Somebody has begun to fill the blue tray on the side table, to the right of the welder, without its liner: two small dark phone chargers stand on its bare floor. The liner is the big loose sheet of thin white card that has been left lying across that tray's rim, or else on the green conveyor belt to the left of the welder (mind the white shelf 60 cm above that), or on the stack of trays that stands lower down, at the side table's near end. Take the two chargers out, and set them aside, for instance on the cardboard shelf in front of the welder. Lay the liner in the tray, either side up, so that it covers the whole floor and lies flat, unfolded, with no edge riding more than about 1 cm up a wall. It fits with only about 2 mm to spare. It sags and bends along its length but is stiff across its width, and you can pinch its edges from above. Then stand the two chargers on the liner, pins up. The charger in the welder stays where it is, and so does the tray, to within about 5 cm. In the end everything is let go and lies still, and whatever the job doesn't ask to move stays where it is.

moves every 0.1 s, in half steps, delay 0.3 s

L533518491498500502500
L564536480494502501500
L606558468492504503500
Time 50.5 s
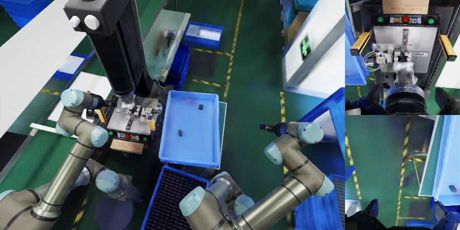C560 R626712353509587548402500520088 L405709394511586549402502518087

L620566463490504503500
L634572467490504503495
L633572473488504503495
L636574483487504505494
L639574491489502505500
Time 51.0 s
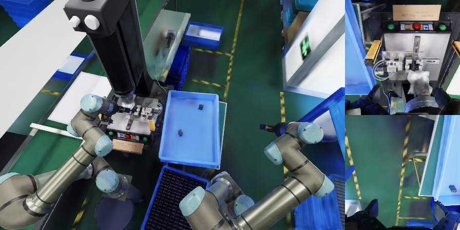C560 R626712353509587548402500520088 L421718389511589545402502520087

L638572505490502503500
L639572515490504503500
L636570529488504503500
L637566537487504505500
L632562551485504505494
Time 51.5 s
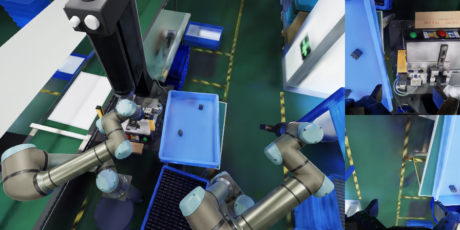C560 R626712353509587548402500520088 L455736386509593536403501522081

L631560561485506505494
L623558574485504505492
L621556580485504505500
L616554588487504505500
L616552592488504503500
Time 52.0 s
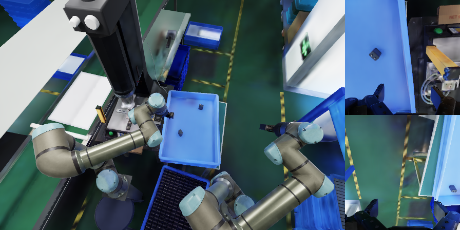C560 R626712353509587548402500520088 L485751397507596525403500526075

L614550593490504503500
L612552593488504503500
L614552593489504505495
L612552593487502505495
L614552593489502505494
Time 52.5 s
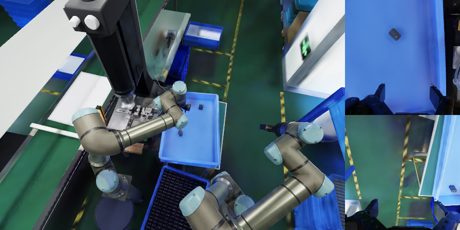C560 R626712353509587548402500520088 L512763417505599516404500529073

L612554593488504503500
L614554593488504503500
L612554593488504503500
L595548581490502503500
L578540568492502503500
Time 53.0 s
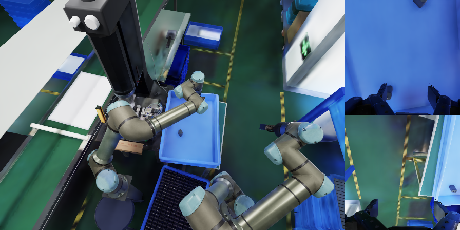C560 R626712353509587548402500520088 L538775438502600506405500531067

L541524536
L517510514
L498504500
L500496502
L500496502
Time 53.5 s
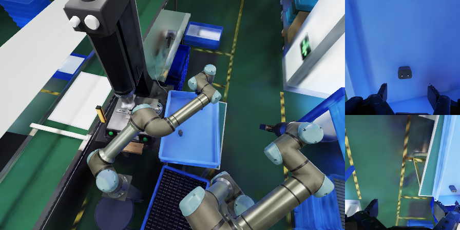C560 R626712353509587548402500520088 L556783453500600500406500533067

hold
hold
hold
L500522498500496500500
L500548496500492500500
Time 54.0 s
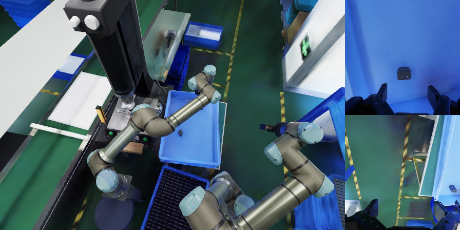C560 R626712353509587548402500520088 L556784453500600500406500533067

L499578494500486500500
L501588492502484498500
L501594494502488500500
L501592494
L502578498
L500576496
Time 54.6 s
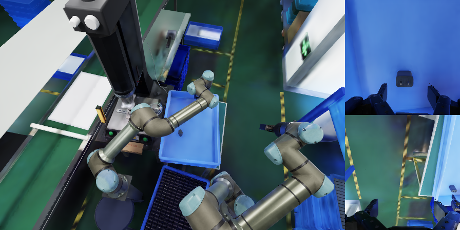C560 R626712353509587548402500520088 L556795453500600500403500526067

L500544498498500500460
L500522496498500500460
L500506496498500500460
L498506498500500502460
L498506498500500502463
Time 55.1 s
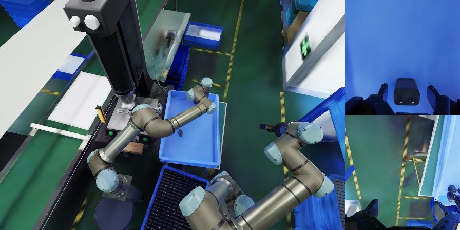C560 R626712353509587548402500520088 L556812452500600500403500524058

L498506500500500502463
L498506498500500500463
L498506498
L498506498
L498506498
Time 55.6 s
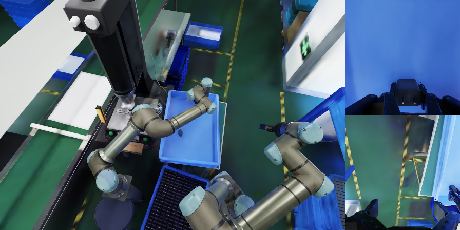C560 R626712353509587548402500520088 L556812452500600500403500524037

L498506498
L498506498
L498506498
L498506498
L498506498
L498506498
L498506498
L498506498
L498506498
L498468498
L500430498
L502376500
L502350500
L481356468
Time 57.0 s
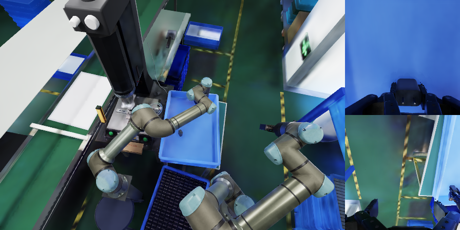C560 R626712353509587548402500520088 L556809452500600500403500524037

L458376438
L432426397
L421460382500498500490
L410492367
L412490369
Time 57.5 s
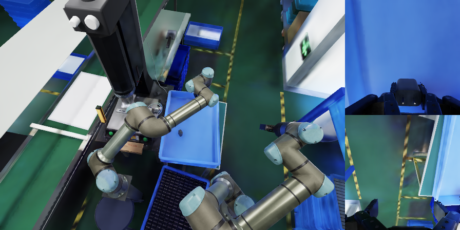C560 R626712353509587548402500520088 L551781445500600500403500524037

L410494369
L410494369
L412494369
L412492369
L406494372500498500490
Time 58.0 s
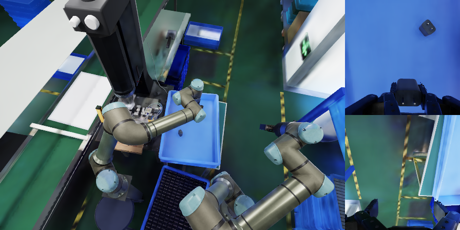C560 R626712353509587548402500520088 L530778416500600500403500523037

L399494378
L388494393
L377494402
L365496423
L358496434
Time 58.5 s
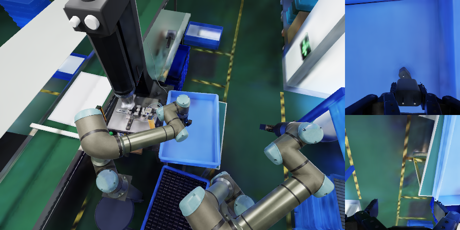C560 R626712353509587548402500520088 L508777387500600500402500522037

L352500452500498500490
L347502461
L343514479
L344522489
L347536507
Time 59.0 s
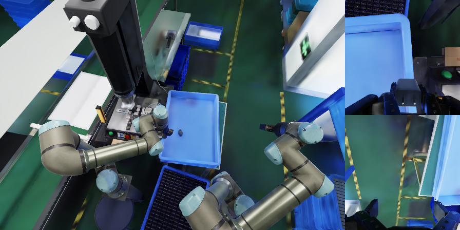C560 R626712353509587548402500520088 L477777371500600500402500521037

L350540518
L351546528500498500490
L352548530
L356556530
L358562531
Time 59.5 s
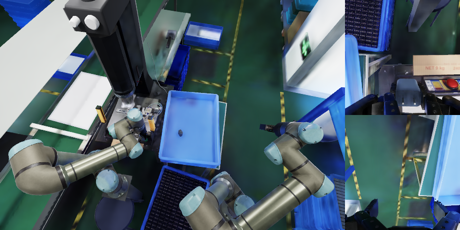C560 R626712353509587548402500520088 L445782371500600500402500521037

L381590527498498502490
L401614523
L447640513
L475646506
L498630500
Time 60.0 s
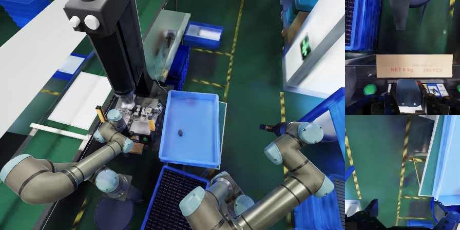C560 R626712353509587548402500520088 L411799379499600500402499520037

L498608500
L498568500
L498546498
L498518498
L498510498
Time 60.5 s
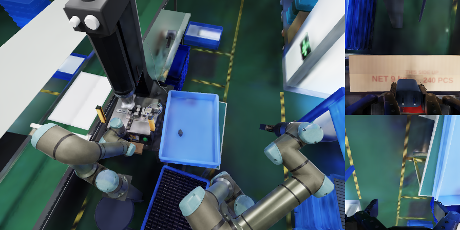C560 R626712353509587548402500520088 L406827380499600499402499519037

hold
hold
hold
L500500498500498500527
L500498498500498500527
L500498500500500500527
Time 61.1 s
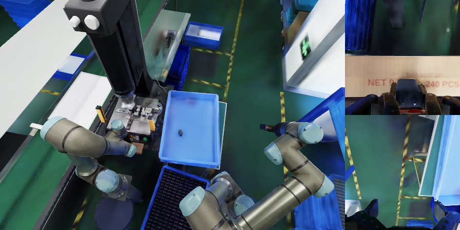C560 R626712353509587548402500520088 L406831380499600499402499519037

L500496500500502500520
L500462500500500500507
L502426500
L502380500502492498500
L500362496502488498500
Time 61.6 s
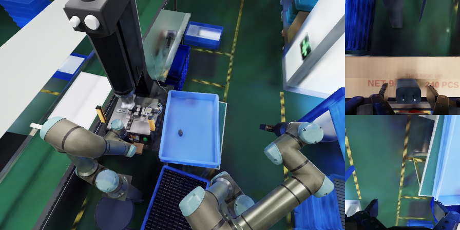C560 R626712353509587548402500520088 L406830380499600499402499519064

L525356490502482498500
L552364485500482500500
L597398477500480500500
L623424474500478500500
L642454469500480500494
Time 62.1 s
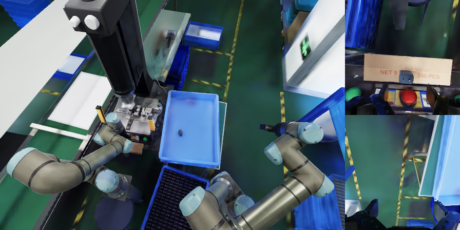C560 R626712353509587548402500520088 L406806379499600499401499513064

L646458470502482498494
L646464470502482498493
L647464472500480500500
L646468484500480500500
L649472494500480500500
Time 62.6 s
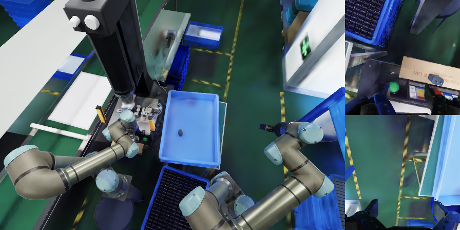C560 R626712353509587548402500520088 L436789372500600500400500496058

L643482514500482500500
L636488527500484500500
L603496532500488500500
L576498527500490498500
L577500536500488500495
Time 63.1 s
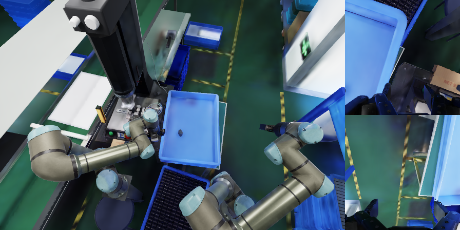C560 R626712353509587548402500520088 L469782371500600500402499481056

L598500548500486500495
L620502564500484500494
L626506570500484500500
L610506565500486500500
L587504555500488500500
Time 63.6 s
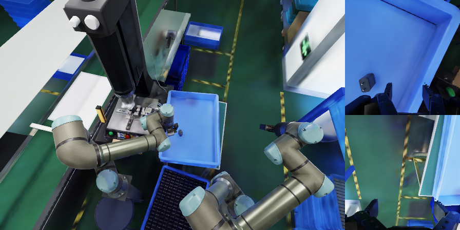C560 R626712353509587548402500520088 L491782380500600500404500472051

L543502530500494500500
L519500514
hold
hold
hold
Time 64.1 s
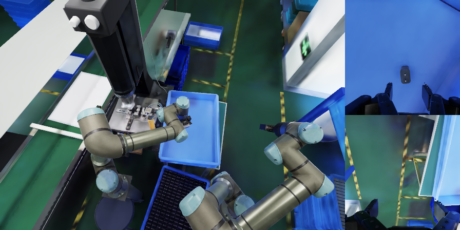C560 R626712353509587548402500520088 L511783392500600500407500464051

L500522498500492500500
L500544496500484500500
L499572494500478500500
L501584492500478500500
L501590494500486500500
L500588496
L500574498
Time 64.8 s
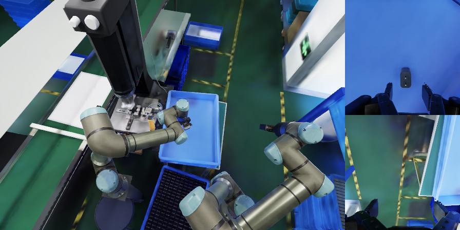C560 R626712353509587548402500520088 L511790392500600500410500456050

L500564498
L500536498500500500460
L500516496500500500460
L500500498500500500460
L500500498500500500466
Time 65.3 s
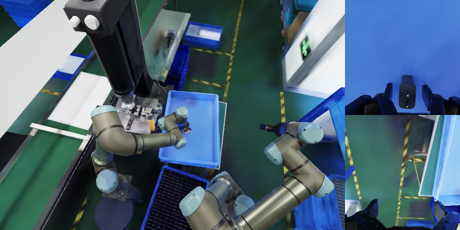C560 R626712353509587548402500520088 L511809391500600500413500451050

L500500498500500500476
L500500498500500500476
L500500498500500500476
hold
hold
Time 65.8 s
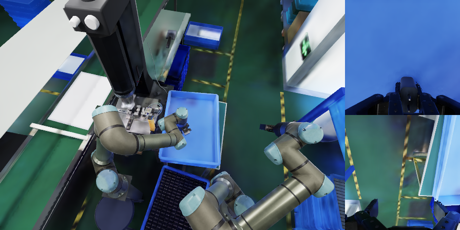C560 R626712353509587548402500520088 L511810391500600500413500451024

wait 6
L500462500
L500424500
L502370500500510500490
L500350500500518500490
L477362486500524498490
L454392473500522498490
L443442466500516500490
L449472471500510500490
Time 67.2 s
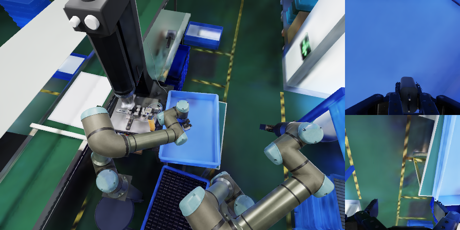C560 R626712353509587548402500520088 L510788390500600500410500457024

L422496458500512500490
L391494445500516500490
L385494443500518500490
L400496450500516500490
L413500461500514500490
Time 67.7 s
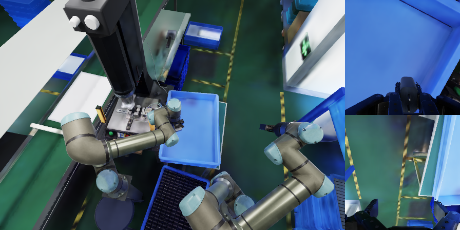C560 R626712353509587548402500520088 L496777382500600500405500469024

L417502466500514500490
R531506487494506503500 L392514473500516500490
R565512474487510505500 L366526475500520500490
R603518458481516508500 L348544493500522500490
R615520453479518508500 L353554508500524498490
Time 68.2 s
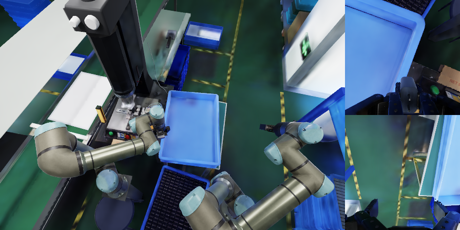C560 R626712353509587548402499520088 L473777372500600500402500481024

R624520448477522510500 L361572525500524498490
R624522448477520510500 L369582529500524498490
R622522447477520510500 L395608530500524500490
R621522449477520510500 L415628524500524500490
R621520449475520510500 L454646514500522502490
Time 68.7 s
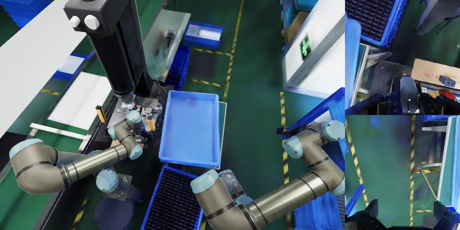C560 R649716343509594533406497533088 L441789372500600500400500499024

R624520448477520512500 L479650508500522500490
R624522448477520510500 L498632504500514502490
R622522447477522510500 L498612502500508500490
R605518456479518508500 L500572502
R590516461483516508500 L500548500
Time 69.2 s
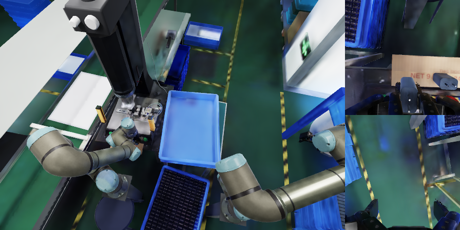C560 R677721332505599514412497548088 L427819376500600500401500517024

R550510479489508505500 L500518502
R523504490496504502500 L498508500
hold
hold
hold
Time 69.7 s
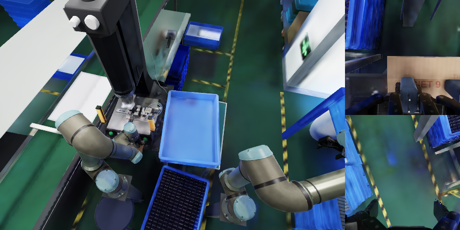C560 R697724323500600500419500558088 L427833376500600500402500519024

hold
L500500502500500500526
L500498502500500500526
L500498500500500500526
L500496500500500500518
L500460500500500500506
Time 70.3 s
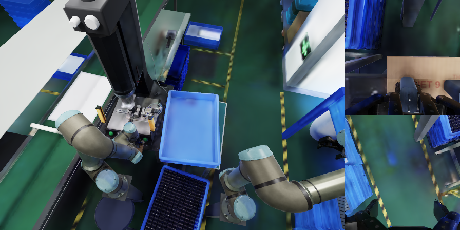C560 R697724323500600500419500558088 L427833376500600500402500519024

L498426500
L476382502500484500500
L450368501500468500500
L421356502502452500496
L409360503502448500500
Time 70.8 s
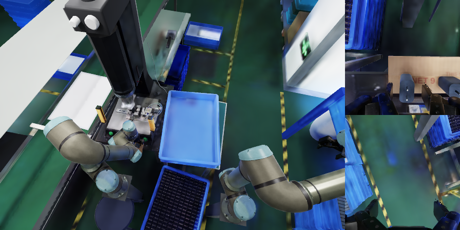C560 R697724323500600500419500558088 L426824376500600499402500518050

L391382510500444500494
L380400515500446498500
L382434519500436500500
L390450519500426500500
L381468525500416500495
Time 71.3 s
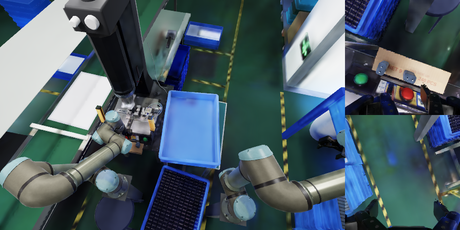C560 R697724323500600500419500558088 L407794377500600500402500481045

L369474527500416500495
L356480530500416500494
L354480532500418500500
L352480534500418500500
L356480534500418500500
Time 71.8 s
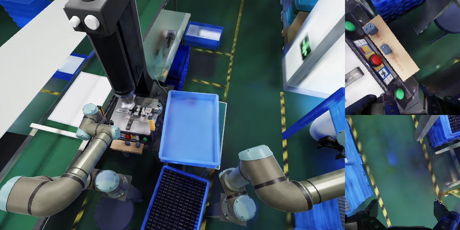C560 R697724323500600500419500558088 L379785382500600500431500428039

L369486544500416500495
L382490553500416500495
L402496579498418500493
L412498598496420500500
L439510631492422495495
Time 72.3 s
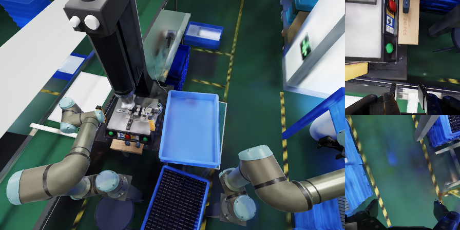C560 R697724323500600500419500558088 L347780391500600500490500401035

L459516651492422495500
L484522667493424493495
L496524666492426495500
L505530661491424493495
L509534652491422493500
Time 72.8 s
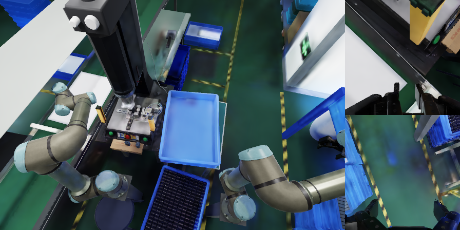C560 R697724323500600500419500558088 L331782418503600497551496414028

L519546638492434495500
L526556629496448498500
L539576618500466502500
L547588617502474504500
L549586591502484504500
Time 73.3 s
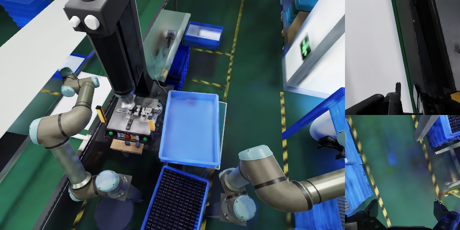C560 R697724323500600500419500558088 L332789453510599495589489456023

L543574571500486502500
L525542533500492502500
L513518515
hold
hold
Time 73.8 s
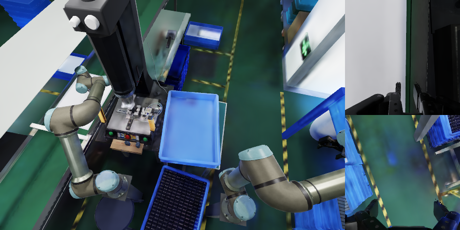C560 R697724323500600500419500558088 L342806474509600497596491473023

hold
L500518502
L500536502
L500558502
L498566498
L498564498
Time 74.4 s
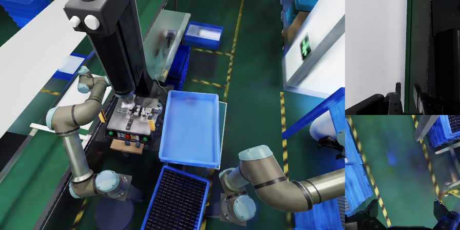C560 R697724323500600500419500558088 L342809475508600498596491473023

L498556498
L498534498
L498518498
L498506498
L498506498
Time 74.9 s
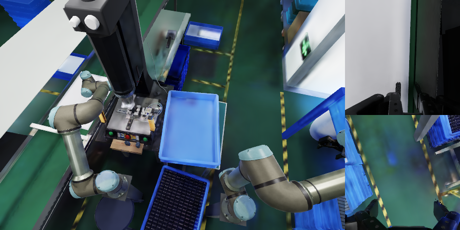C560 R697724323500600500419500558088 L342821476508600498596492473023

L500504500
L498504500500500498493
L496504500500500498493
L494504497500500500493
L492504497
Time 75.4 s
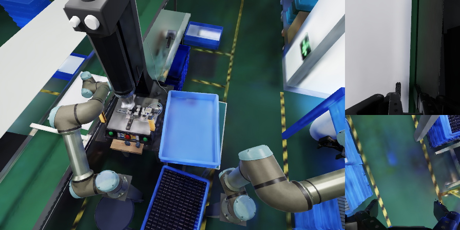C560 R697724323500600500419500558088 L342822476508600498596491473023

L494502497
L492502497
L494500499
L496500500
hold
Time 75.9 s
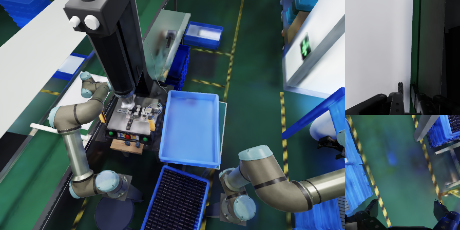C560 R697724323500600500419500558088 L341822476508600498596491473016

hold
hold
L500500500
L500500500
L500502500
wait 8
L500502500
hold
hold
hold
hold
hold
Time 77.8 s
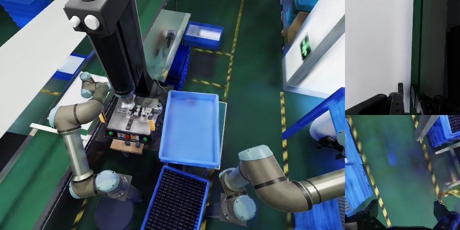C560 R697724323500600500419500558088 L341823475508600498596491473016

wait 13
L500502500
hold
hold
hold
hold
L500502500
hold
L500502500
hold
hold
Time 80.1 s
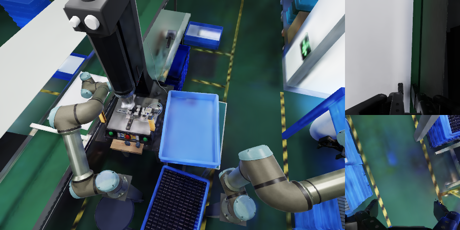C560 R697724323500600500419500558088 L341823475508600498596491473016

hold
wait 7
L502498500500500500484
L502498498500500500484
L502498498500500500485
L502498500500500500492
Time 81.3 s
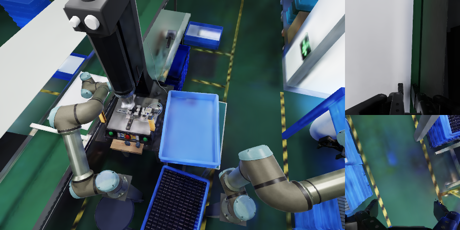C560 R697724323500600500419500558088 L341823475508600498596491473016

L502498500500500500492
L502498500500500500492
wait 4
L502488498
L500480498
L501460494
L499448494
L500428482498504496492
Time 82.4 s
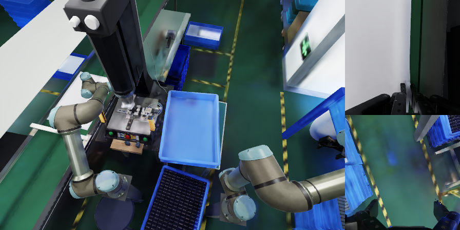C560 R697724323500600500419500558088 L341822475508600498596491473009

L501422470497506490492
L504408456497510486492
L505406446498512484492
L507406430495516485492
L506410422497520488492
